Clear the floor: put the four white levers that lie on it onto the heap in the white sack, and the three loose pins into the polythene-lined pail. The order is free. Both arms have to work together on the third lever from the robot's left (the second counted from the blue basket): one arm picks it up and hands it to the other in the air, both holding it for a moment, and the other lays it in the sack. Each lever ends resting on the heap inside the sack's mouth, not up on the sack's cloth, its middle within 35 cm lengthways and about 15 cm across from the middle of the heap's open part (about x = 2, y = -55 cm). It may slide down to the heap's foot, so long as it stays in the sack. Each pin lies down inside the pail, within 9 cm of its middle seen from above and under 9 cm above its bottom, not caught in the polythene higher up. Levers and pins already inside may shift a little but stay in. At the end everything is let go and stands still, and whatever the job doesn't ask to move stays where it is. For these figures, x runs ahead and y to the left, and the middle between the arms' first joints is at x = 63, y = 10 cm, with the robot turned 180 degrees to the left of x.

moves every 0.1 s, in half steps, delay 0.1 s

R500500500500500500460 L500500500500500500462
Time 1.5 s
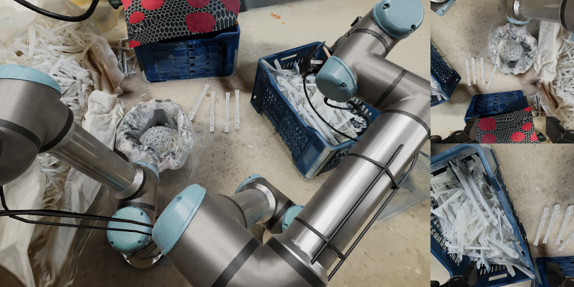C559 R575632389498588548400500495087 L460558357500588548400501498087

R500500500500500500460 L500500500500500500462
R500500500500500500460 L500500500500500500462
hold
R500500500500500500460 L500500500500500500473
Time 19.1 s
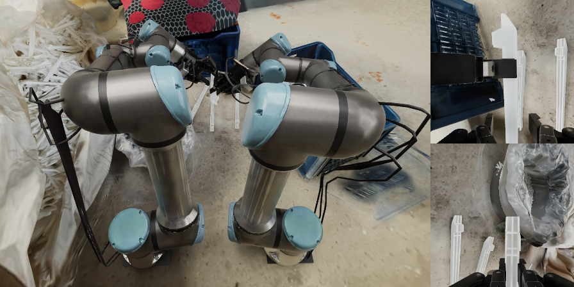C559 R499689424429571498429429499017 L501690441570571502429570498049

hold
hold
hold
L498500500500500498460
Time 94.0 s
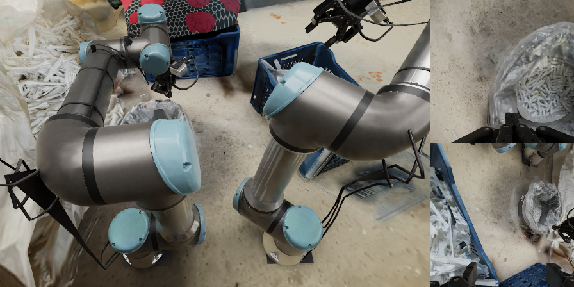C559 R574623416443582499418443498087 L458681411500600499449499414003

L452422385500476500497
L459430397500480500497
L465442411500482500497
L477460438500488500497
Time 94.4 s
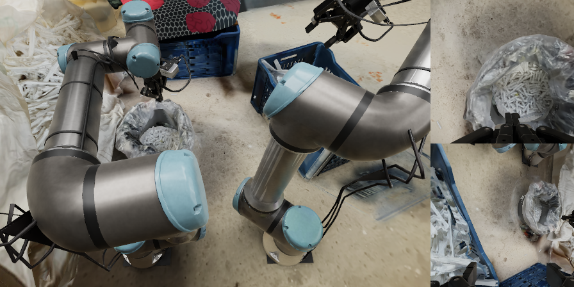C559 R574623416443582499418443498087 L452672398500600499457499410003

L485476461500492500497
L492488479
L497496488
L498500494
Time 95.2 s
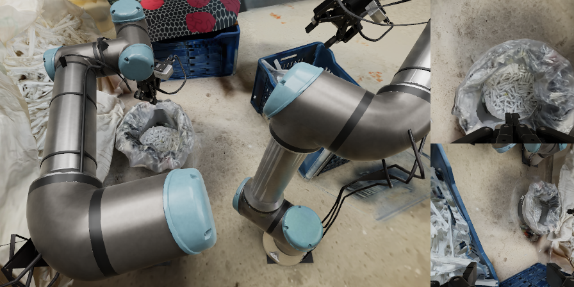C559 R574623416443582499418443498087 L450668391500600499461499408003

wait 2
L500510506
L497536512
L494578523
L492624529
L490668531
L492702525
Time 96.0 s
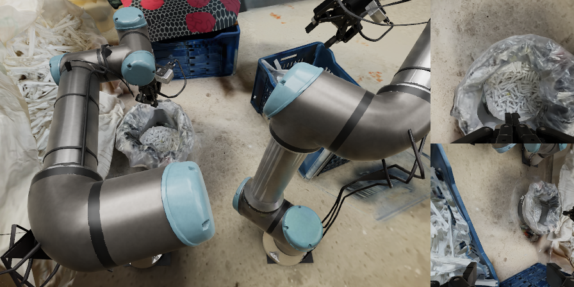C559 R574623416443582499418443498087 L449676394500600500461500408003

L495722512
L498728496
L502720478
L505698465
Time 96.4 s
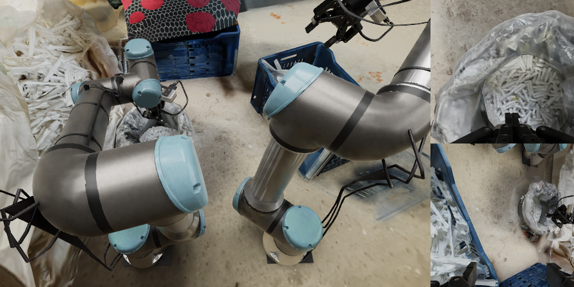C559 R574623416443582499418443498087 L448701396500600500461500408003

L509664461
L507622465
L506578473
L503546484
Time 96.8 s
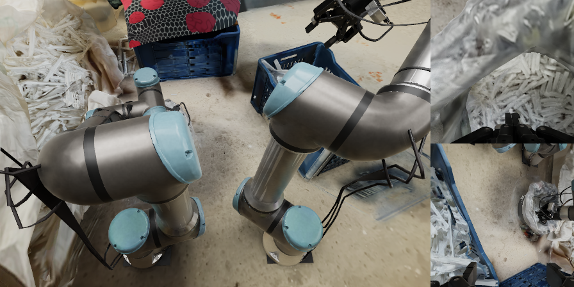C559 R574623416443582499418443498087 L449722392500600500461500408003

L501524490
L500512496
L500506498
hold
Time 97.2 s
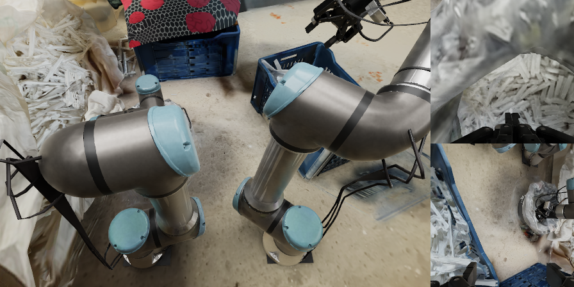C559 R574623416443582499418443498087 L449726391500600500461500408003

hold
hold
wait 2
L500498500500500500518
L500498500500500500518
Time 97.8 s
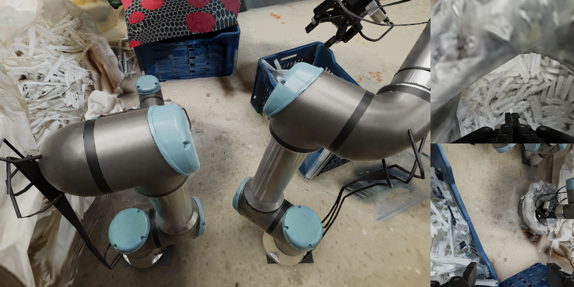C559 R574623416443582499418443498087 L449726391500600499461499408003

L500498500500500500518
L500498500502500500518
L500478500502500500511
L500456500
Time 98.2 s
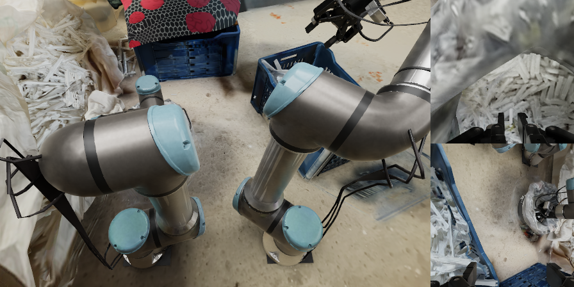C559 R574623416443582499418443498087 L449726391500600499461499408021

L500422500
L500392502
L500364502
L500344500
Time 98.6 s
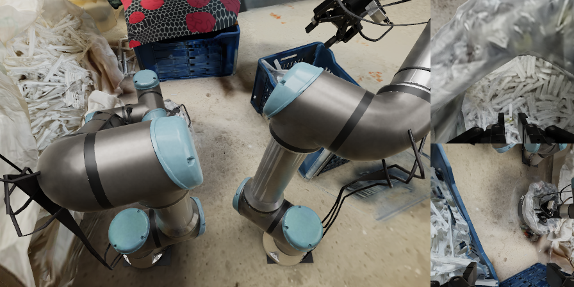C559 R574623416443582499418443498087 L449719391500600500461500408021

L501334510
L501328518
L502338548500490502500
L504350576500480502500
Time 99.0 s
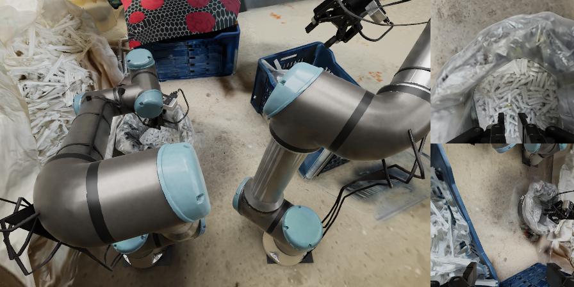C559 R574623416443582499418443498087 L449700392500600500461500408021

L504368602500470504500
L504382622500464504500
L504400624500464506500
L504412622500466506500
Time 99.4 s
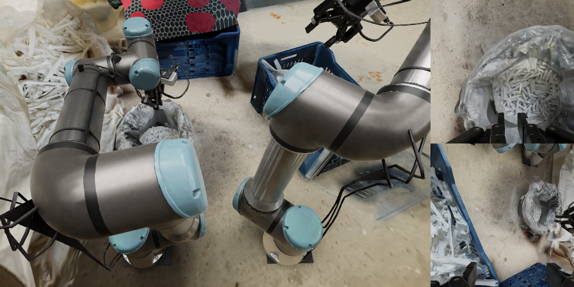C559 R574623416443582499418443498087 L449683403499600500471500404021

L504430602500472504500
L505446584500478504500
L505464556500486502500
L503480536500492502500
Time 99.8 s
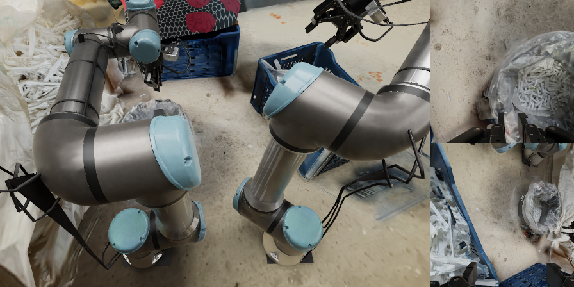C559 R574623416443582499418443498087 L450673416497600500483500401021

L502490520
L503496510
L502498506
hold
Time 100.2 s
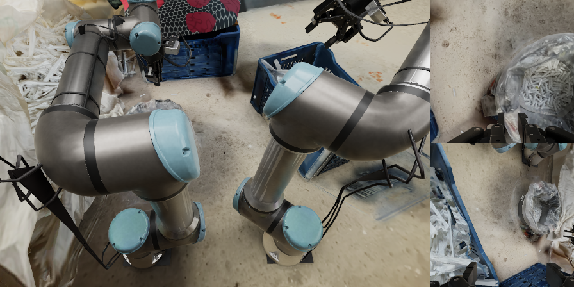C559 R574623416443582499418443498087 L450671419496600500486500401021

hold
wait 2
L499512512
L496538546500496500500
L494580595500490500500
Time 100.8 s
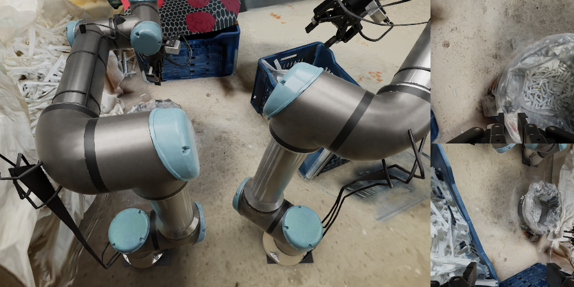C559 R574623416443582499418443498087 L450672420496600500486499401021

L494632645500486502500
L497686685500482502500
L498660653500484502500
L503694660500482504500
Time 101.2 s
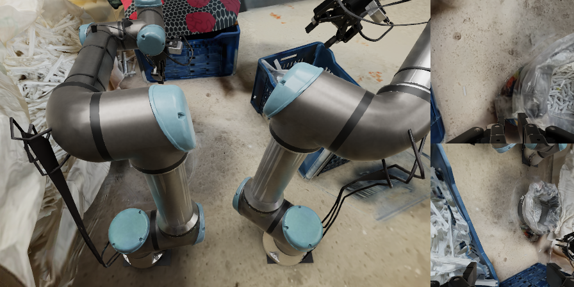C559 R574623416443582499418443498087 L449685434495600500491499400021

L509718658502482504500
L508678622502486504500
L512694617502486502500
L512684599500486502500
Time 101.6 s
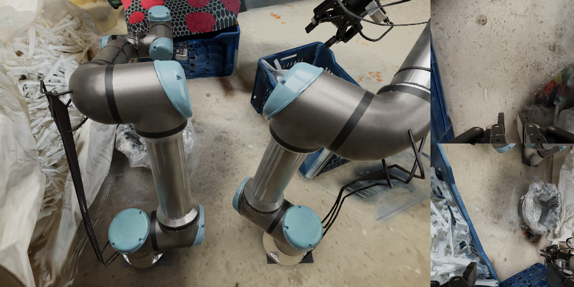C559 R574623416443582499418443498087 L450708453494600500498499400021

L513658579500488502500
L508616553500492502500
L505572532
L503540516
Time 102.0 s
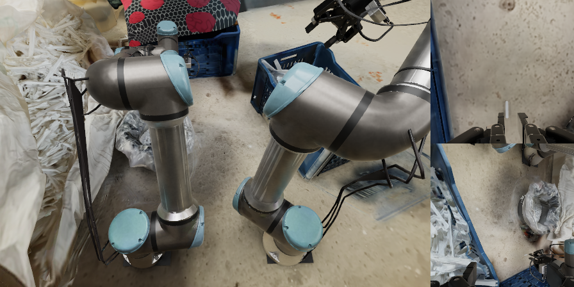C559 R574623416443582499418443498087 L452727463493600499503499400021

L501518508
L500508504
L500504502
hold
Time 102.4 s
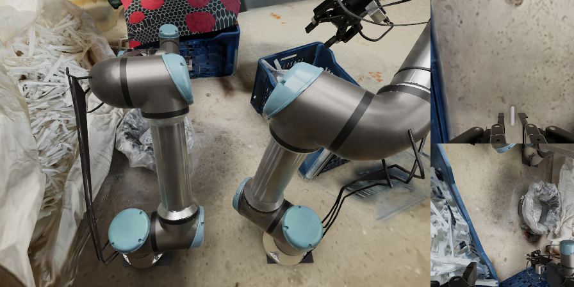C559 R574623416443582499418443498087 L452731464493600499503500400021

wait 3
L498508496500498496500
L495526490501498488500
L493534489501498484500
L493530489501498486500
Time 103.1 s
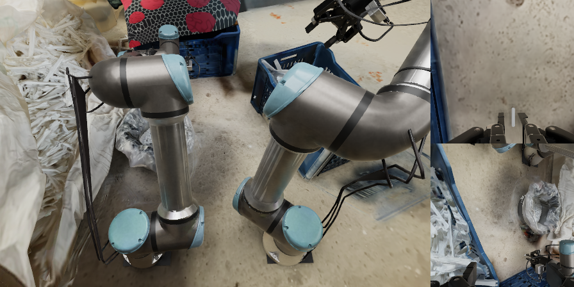C559 R574623416443582499418443498087 L452732464494600500504500400021

L495522492499498490500
L496514494500498494500
L498508496
L498504498
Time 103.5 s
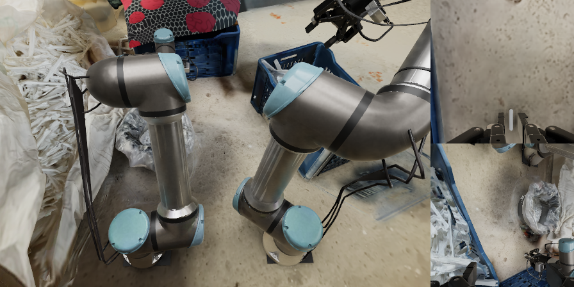C559 R574623416443582499418443498087 L451735463499600500505500400021

L498504498
hold
hold
hold
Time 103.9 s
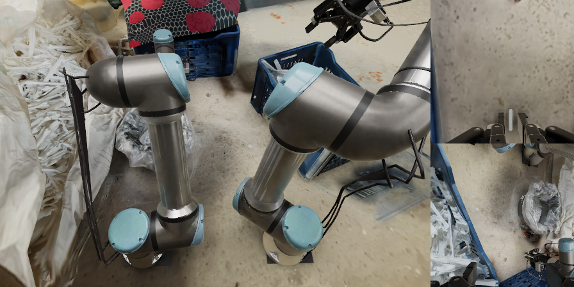C559 R574623416443582499418443498087 L451735463500600500505500400021

hold
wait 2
L500498500500502500479
L500498500500502500479
L500498500500502500479
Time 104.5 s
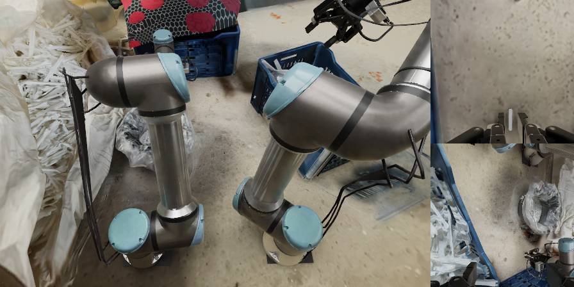C559 R574623416443582499418443498087 L451735463500600500505500400021

hold
L500498500500500500488
hold
L500476500
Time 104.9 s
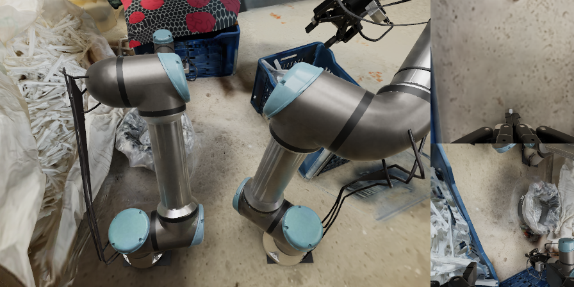C559 R574623416443582499418443498087 L451735463500600499504499400003

L500454500
L500416496
L499382492
L498360470502506500497
L498346452502512500497
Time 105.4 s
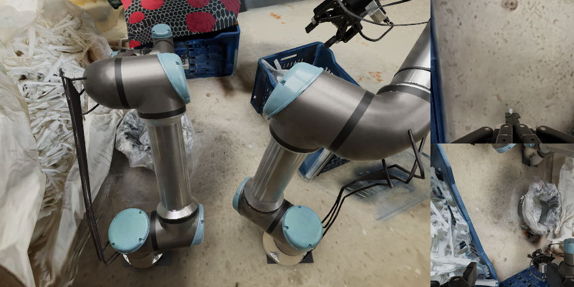C559 R574623416443582499418443498087 L451727462500600499504499400003

L496348422502526500497
L498356398500536500497
L496370376500544500497
L497380362500550500497
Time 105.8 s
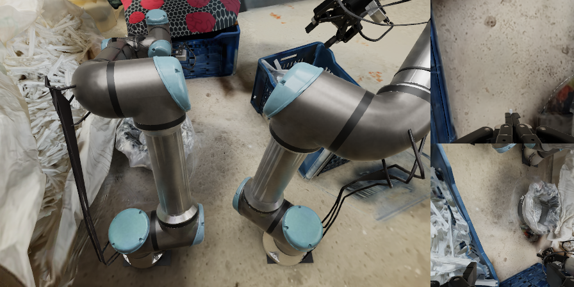C559 R574623416443582499418443498087 L451709454500600500495500400003

L497414390500540500497
L497418384500542500497
L496420380500542500497
L497412366500546498497
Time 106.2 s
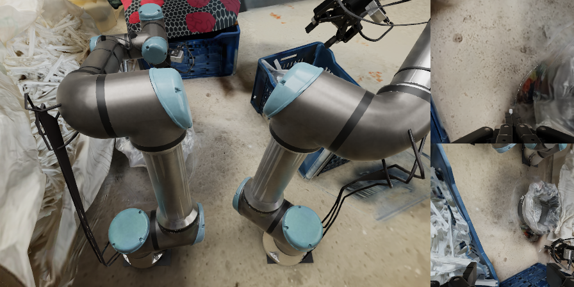C559 R574623416443582499418443498087 L450697440500600500477500403003

L496406356500550498497
L496402350500552498497
L495400346500554500497
L496424382500542500497
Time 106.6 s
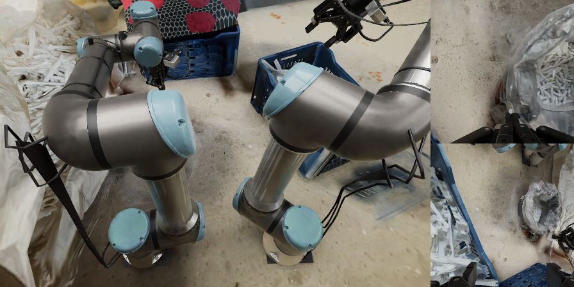C559 R574623416443582499418443498087 L450686423500600499458500409003

L498424382500542500497
L496422380500542500497
L496420378500544500497
L496420376500544500497
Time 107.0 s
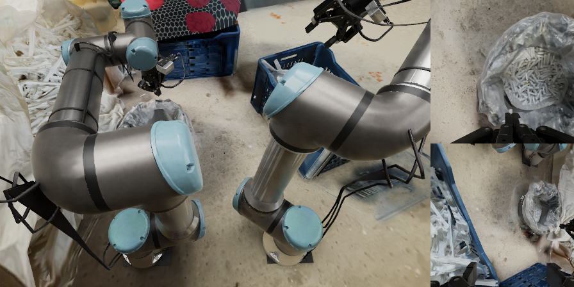C559 R574623416443582499418443498087 L449676408500600499442500419003

L497432394500538500497
L499444412500530500497
L499462440500520500497
L499478462500512500497
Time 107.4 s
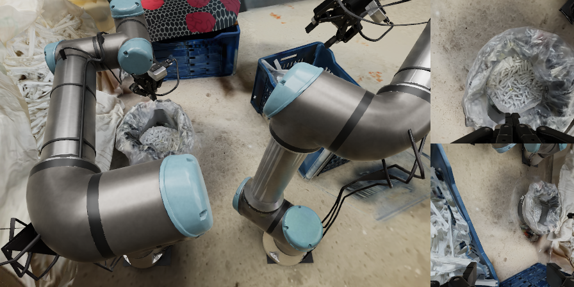C559 R574623416443582499418443498087 L449667395500600499429500429003

L500488478500506500497
L499494488
L500498494
hold
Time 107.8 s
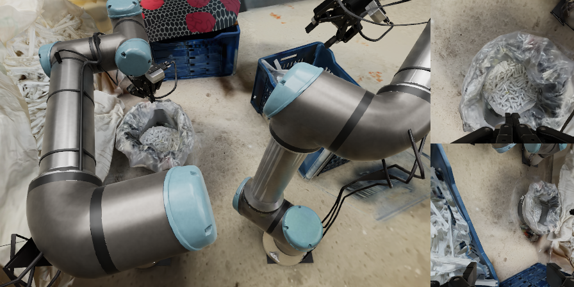C559 R574623416443582499418443498087 L449665392500600499427500432003

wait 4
L500510504
L497538514
L494580525
L491630535
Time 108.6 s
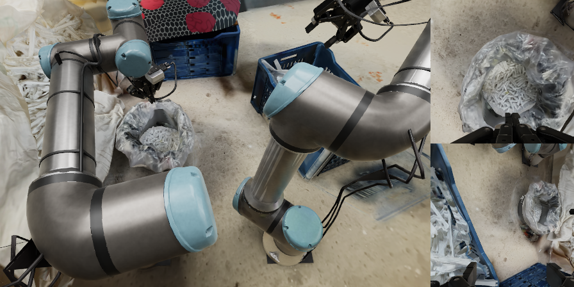C559 R574623416443582499418443498087 L449667392500600499427500432003

L491676535
L494712529
L499734514
L504740498
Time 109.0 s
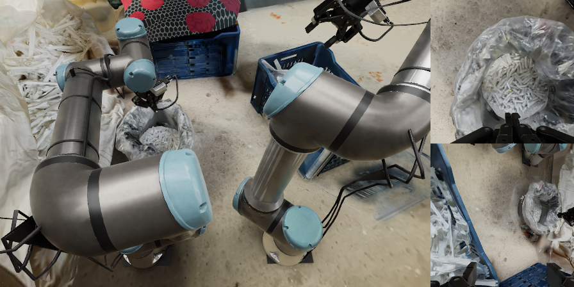C559 R574623416443582499418443498087 L447685396500600499427500432003

L510732479
L513708467
L515674459
L513628463
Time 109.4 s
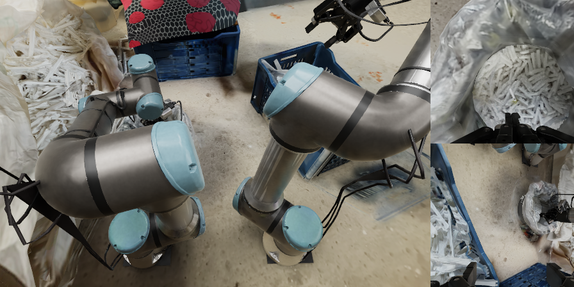C559 R574623416443582499418443498087 L448713395500600499427500432003

L510584473
L507548483
L505526492
L504512496
